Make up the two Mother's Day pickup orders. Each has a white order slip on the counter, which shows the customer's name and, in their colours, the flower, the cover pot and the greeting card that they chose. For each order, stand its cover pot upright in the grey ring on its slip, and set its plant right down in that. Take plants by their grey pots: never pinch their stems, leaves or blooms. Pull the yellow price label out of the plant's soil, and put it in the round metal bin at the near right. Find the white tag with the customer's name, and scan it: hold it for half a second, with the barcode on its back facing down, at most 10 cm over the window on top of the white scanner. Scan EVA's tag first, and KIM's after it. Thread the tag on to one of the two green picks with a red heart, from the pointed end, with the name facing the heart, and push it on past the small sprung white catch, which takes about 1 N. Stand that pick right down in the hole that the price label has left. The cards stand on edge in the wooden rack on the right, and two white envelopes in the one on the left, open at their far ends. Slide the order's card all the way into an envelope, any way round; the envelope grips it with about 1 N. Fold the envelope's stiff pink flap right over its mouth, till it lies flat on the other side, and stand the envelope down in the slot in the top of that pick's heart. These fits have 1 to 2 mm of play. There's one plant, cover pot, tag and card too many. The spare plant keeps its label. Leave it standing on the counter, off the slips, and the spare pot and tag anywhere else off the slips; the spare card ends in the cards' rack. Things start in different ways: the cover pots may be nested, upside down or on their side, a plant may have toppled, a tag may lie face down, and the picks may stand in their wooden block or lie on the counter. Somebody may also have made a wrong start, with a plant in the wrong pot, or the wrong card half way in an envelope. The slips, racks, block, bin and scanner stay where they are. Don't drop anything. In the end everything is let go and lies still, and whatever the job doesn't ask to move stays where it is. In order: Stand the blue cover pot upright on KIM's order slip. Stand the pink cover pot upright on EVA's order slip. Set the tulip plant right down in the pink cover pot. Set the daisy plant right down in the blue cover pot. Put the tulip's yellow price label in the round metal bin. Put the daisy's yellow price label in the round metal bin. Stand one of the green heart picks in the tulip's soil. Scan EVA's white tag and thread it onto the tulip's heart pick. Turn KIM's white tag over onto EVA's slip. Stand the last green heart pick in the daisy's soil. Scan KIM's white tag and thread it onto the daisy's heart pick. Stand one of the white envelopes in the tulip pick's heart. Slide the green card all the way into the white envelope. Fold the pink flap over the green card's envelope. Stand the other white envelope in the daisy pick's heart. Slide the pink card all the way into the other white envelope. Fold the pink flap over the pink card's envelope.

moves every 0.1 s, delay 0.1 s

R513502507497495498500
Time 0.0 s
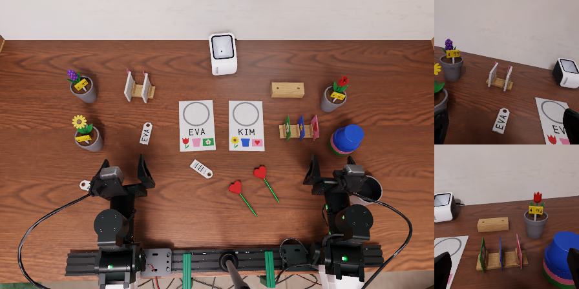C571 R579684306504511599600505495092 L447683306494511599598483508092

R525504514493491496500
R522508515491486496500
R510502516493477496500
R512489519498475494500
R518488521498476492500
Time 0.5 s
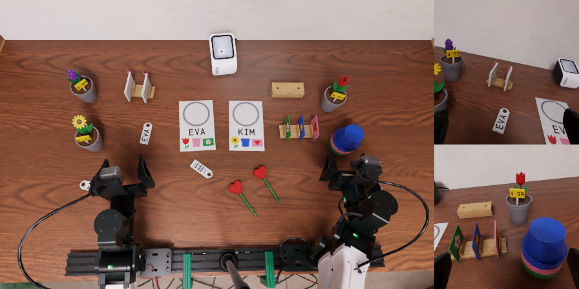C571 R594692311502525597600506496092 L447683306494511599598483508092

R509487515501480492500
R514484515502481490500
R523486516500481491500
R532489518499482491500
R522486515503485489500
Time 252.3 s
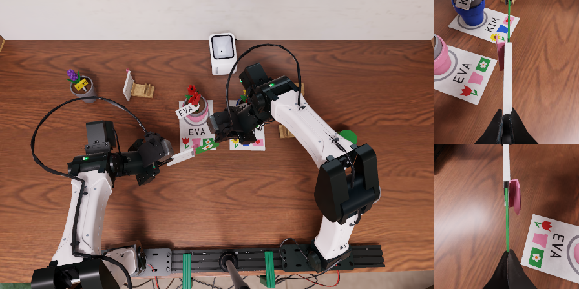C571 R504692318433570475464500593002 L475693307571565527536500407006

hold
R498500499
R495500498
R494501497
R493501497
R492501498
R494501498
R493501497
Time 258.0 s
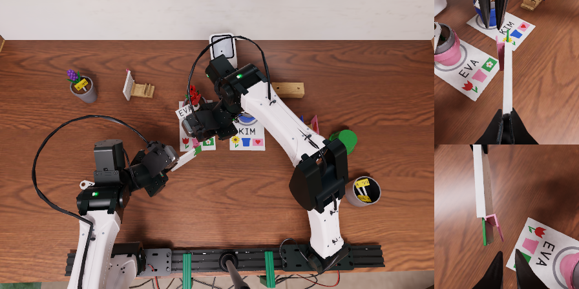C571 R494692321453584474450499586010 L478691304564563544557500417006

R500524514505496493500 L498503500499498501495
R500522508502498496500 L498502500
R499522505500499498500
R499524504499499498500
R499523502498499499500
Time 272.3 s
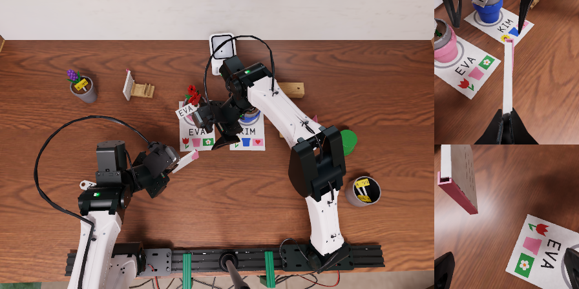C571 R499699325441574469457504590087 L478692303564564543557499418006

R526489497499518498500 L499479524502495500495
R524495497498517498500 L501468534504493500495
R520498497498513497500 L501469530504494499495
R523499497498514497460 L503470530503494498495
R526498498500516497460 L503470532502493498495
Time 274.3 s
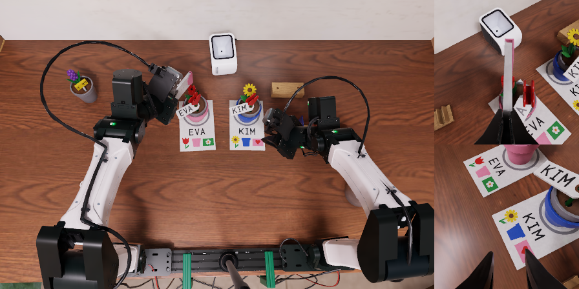C571 R541699325437572531547503588024 L479677349545560566581505441006

R549507498498527496500 L504501502
R550507498497527496500 L504501501
R550507498498527496500 L503501501
R549507498498527496500 L502501501
R548507498498527497500
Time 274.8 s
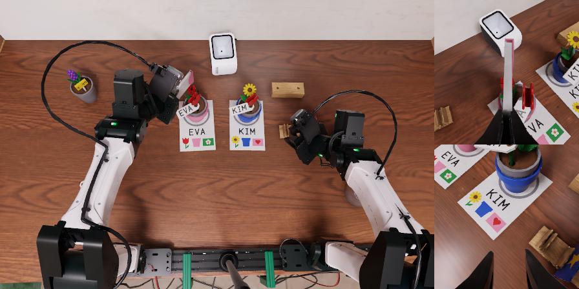C571 R558700325451571550573503568024 L479677350545560567581504442006

R547507498498527497500
R546507497497528497500
R544508497497528497500
R543508497497529497500
R541510497497529497500
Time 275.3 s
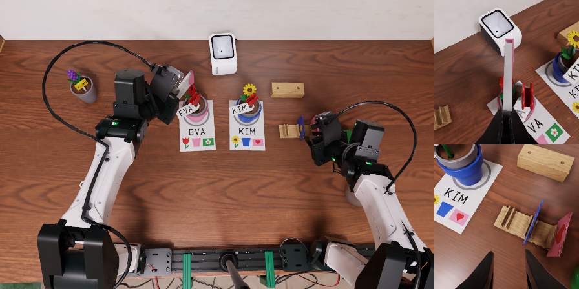C571 R573700326468571563591504541024 L480677350545560566581504442006

R539511497497529497500
R531516498495527497500
R524520497494524497500
R520522497494521497500
R514522496493516497500
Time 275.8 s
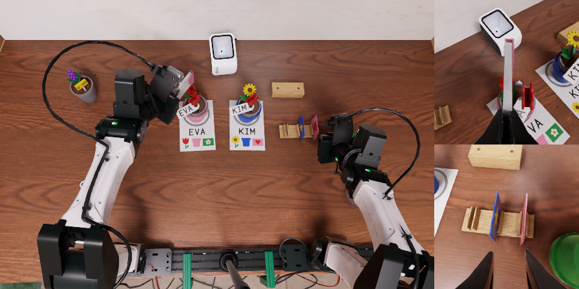C571 R583703327488570570599505513024 L480677350545560566581504442006

R511518498494512496500
R510512502497508495500
R510509504499505495500
R509509503499504495500
R507509502498503495500
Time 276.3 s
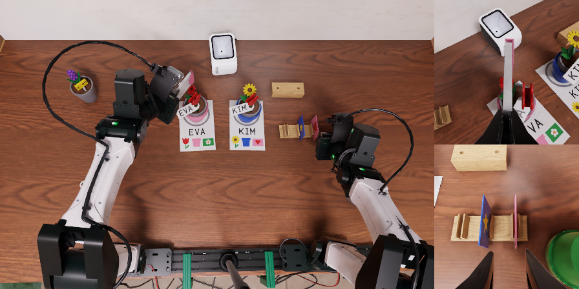C571 R585705330494570571600505504024 L480677350545560566581504442006

R507510501498503495500
R506510499497503495500
R506510497497503495500
R505510496496503496500
R505510495496503496500
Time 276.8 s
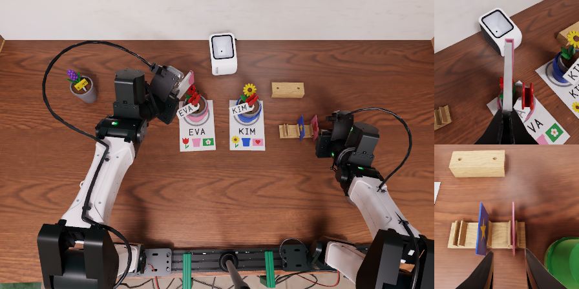C571 R585705331495568573600504503024 L480677350545560566581504442006

R505510495496503496500
R505510495496502496500
R505508496496502496500
R504505497497501497500
R502503498
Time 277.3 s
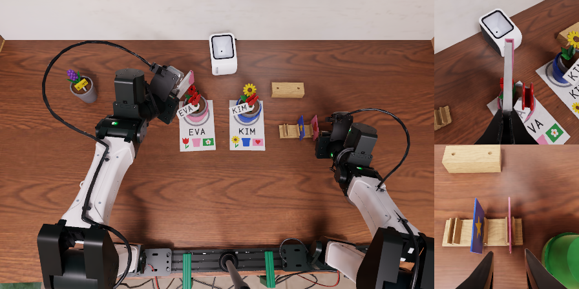C571 R586707331498570572600502501024 L480677350545560567581504442006

hold
hold
hold
hold
hold
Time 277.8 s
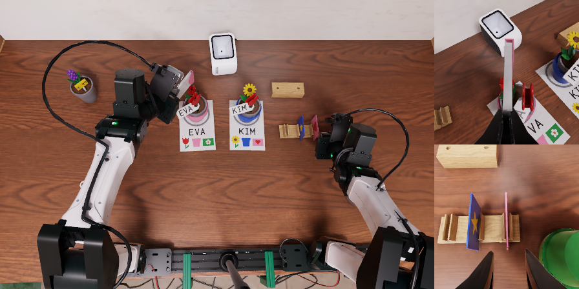C571 R586708330499571570600501500024 L480677350545560567581504442006

hold
R500498501
R500498501
R500498502
R500498502
R501498502
R501498502
R501498502
R500497502
R500497502
R501497502
R501497502 L505500499499502500494
R500497502 L509500498498503499495
R500498501 L511501497498503499495
R500498501 L511503495497504498494
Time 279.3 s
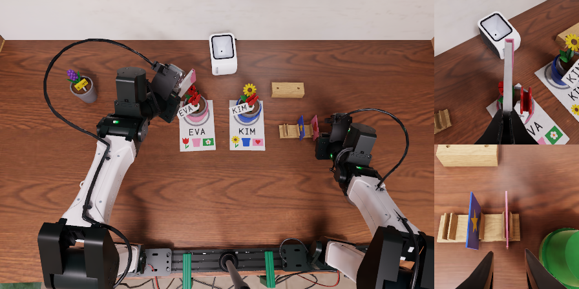C571 R586708330499571570600501501024 L481676350546559566581504441006

L510504494497504498495
L510503494497504498495
L512502493497504498495
L510502494497504498495
L507502495497503498494
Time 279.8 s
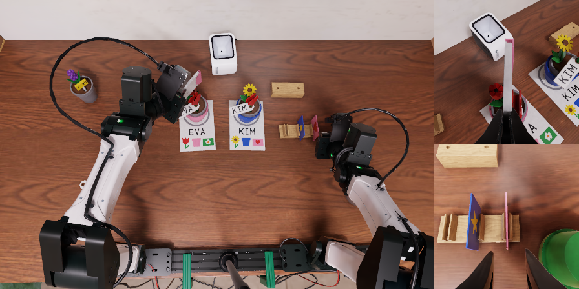C571 R586708330499571570600501501024 L485676350548560564579503438006

L504503496497502498495
L503503495497502498495
L503503495497502498495
L503503495497502498495
L502502497
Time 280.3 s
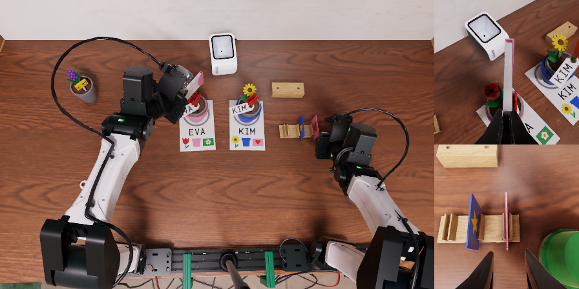C571 R586708330499571570600501501024 L485676349549560563578502437006

L501501498
hold
hold
hold
hold
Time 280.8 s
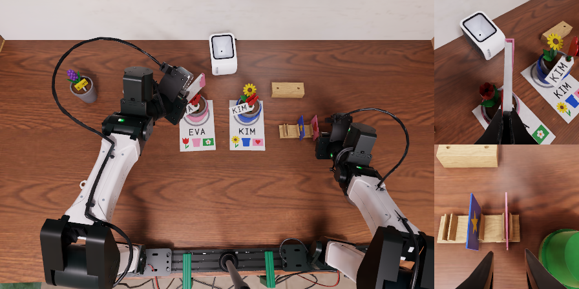C571 R586708330499571570600501501024 L486677348551560561577500436006

hold
L498500501
L498500501
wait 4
L499503501500499500495
L499506501499499501495
L499507501
L499509502498499501495
L498510502
L498508502
L499508501498499501494
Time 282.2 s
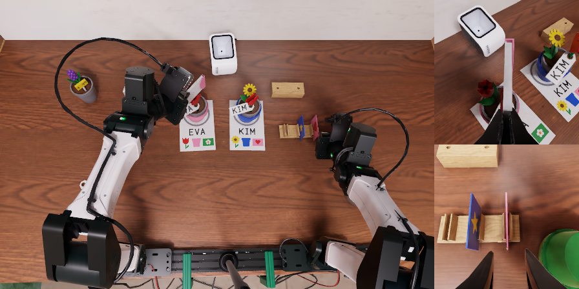C571 R586708330499571570600501501024 L486679349551562560577498436006

L499510501
L498509502498499501495
L498509501
L498510501498499501495
L498509501
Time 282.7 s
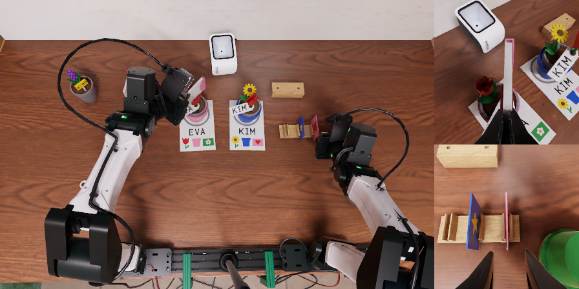C571 R586708330499571570600501501024 L486682349551564558577497436006

L499510501498499501495
L499510501497499501495
L498509501
L498506501
L498503500
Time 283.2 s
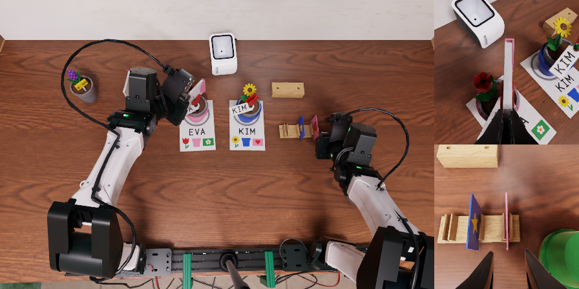C571 R586708330499571570600501501024 L486685349551565556577496436006

L499503500
L499503500
L498503500
L498503500
L498503500
L498503500
L498503500
L499503500
L499503500
L498503500
L498503500
L499503500
L500503499
L500503499
L500503499
L499502499
L499503499
L500502499
L500502499
L500502499
L500502499
L500502499
L500502499
L496495500502499500523
L493487501504498500523
L492476496505499500515
L491462493508500499500
L483458483507499499500
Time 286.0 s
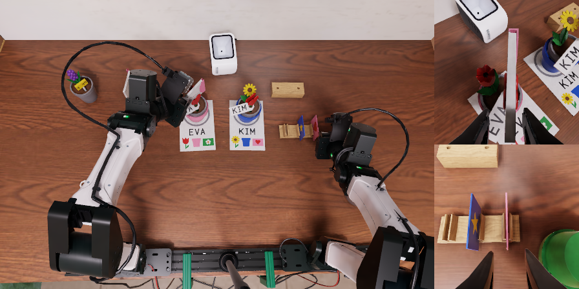C571 R586708330499571570600501501024 L485686348548567556578496438027

L477457476506497499500
L482467479505498499500
L482482494505497499500
L479497505503495499500
L473505511502492500500
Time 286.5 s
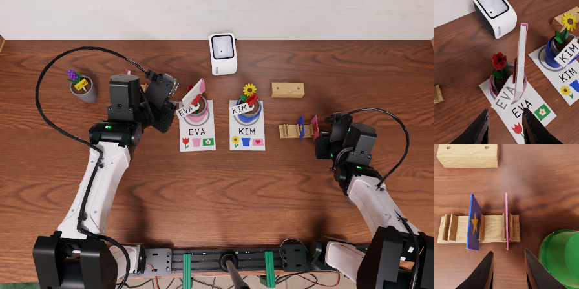C571 R586708330499571570600501501024 L476680343544567560583496444027

L472508516502491500500
L470512517502490500500
L467513518502490500500
L465512518502490500500
L475505514502493500500
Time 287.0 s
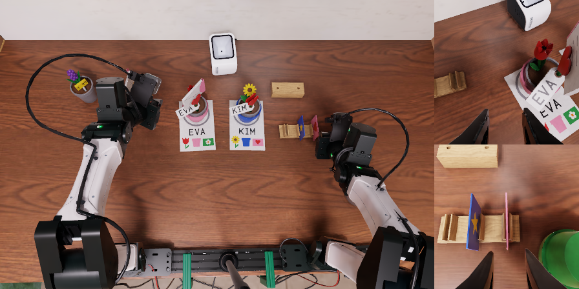C571 R586708330499571570600501501024 L465687348535567565589497454027

L475501516503493500500
L472497521506493500500
L464497525506491500500
L473494519505493500500
L473494519505493500500
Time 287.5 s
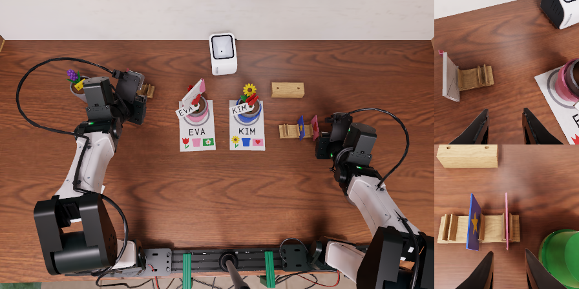C571 R586708330499571570600501501024 L451694355526568569594499466027

L470492523507492500500
L463496525506490500500
L470493521505492500500
L475493522506492501500
L477493525507491501500
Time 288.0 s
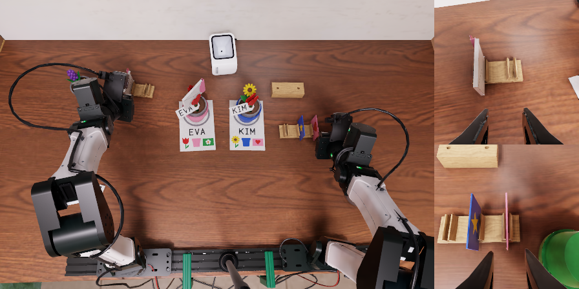C571 R586708330499571570600501501024 L440701359517568571597499477027

L477496525506491501500
L478497521505491500500
L481492519505492500500
L489488518506495500500
L494487518506498500500
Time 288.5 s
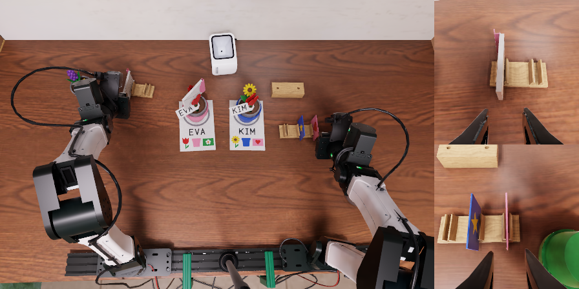C571 R586708330499571570600501501024 L434708364509568573599500487027

L498487517506500500500
L500487516506501500500
L501486516506501500500
L502487516505501500500
L502487516505501500500
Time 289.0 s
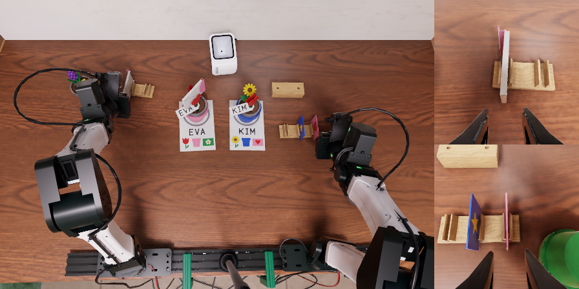C571 R586708330499571570600501501024 L433711365509568573599499489027

L501484515506501500500
L501481515506501501500
L501479514506501501500
L501479514506501501500
L502480514506501500500
L502479514506502500500
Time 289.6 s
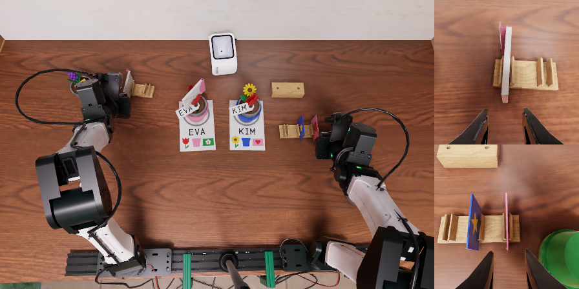C571 R586708330499571570600501501024 L432712366508568573599500490027

L502483511505502500500
L503489506504501500500
L503494503
L503497501
L501498500
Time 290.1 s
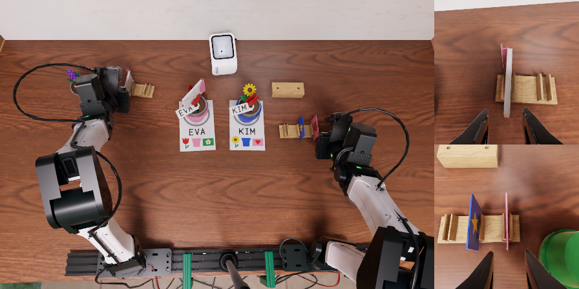C571 R586708330499571570600501501024 L432708369508565576599501489027

L501498500
L501498500
L501498500
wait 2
R500509504 L500507503500501500500
R500516507 L500513507500502499500
